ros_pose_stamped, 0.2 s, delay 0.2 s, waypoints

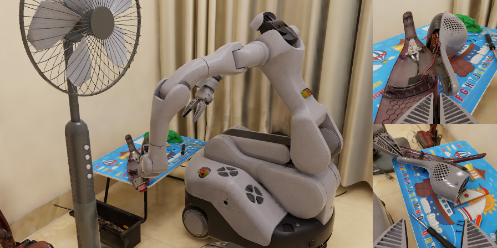R 457 -74 198, 21 64 -74, 95 -30 0, 79. L 421 295 53, 60 -64 -49, -72 -70 3, 5. Camera -689 1515 875, 56 -76 -34, -81 -59 0
right_pose: {position: {x: 0.4572, y: -0.0743, z: 0.1978}, orientation: {x: -0.753, y: -0.551, z: -0.291, w: 0.211}}
right_gripper: {position: 0.0792}
left_pose: {position: {x: 0.4208, y: 0.2949, z: 0.0528}, orientation: {x: 0.797, y: -0.329, z: 0.461, w: 0.209}}
left_gripper: {position: 0.0054}

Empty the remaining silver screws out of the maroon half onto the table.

right_pose: {position: {x: 0.4570, y: -0.0744, z: 0.1973}, orientation: {x: -0.754, y: -0.551, z: -0.290, w: 0.211}}
right_gripper: {position: 0.0797}
left_pose: {position: {x: 0.4285, y: 0.3005, z: 0.0704}, orientation: {x: 0.813, y: -0.280, z: 0.425, w: 0.283}}
left_gripper: {position: 0.0000}
